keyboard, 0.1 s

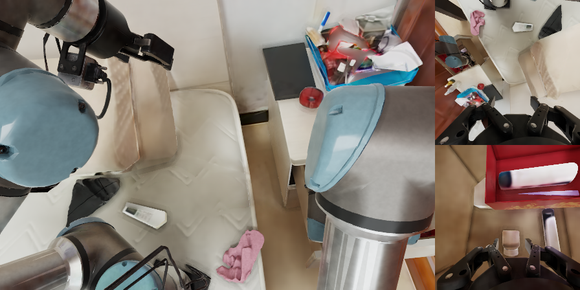R 217 905 321, 22 97 14, 12 12 -99, 68. L -183 338 398, 15 88 44, -94 -1 35, 87. Camera 752, -14 85 51, 99 16 0

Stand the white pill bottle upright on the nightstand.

R> d1 f3
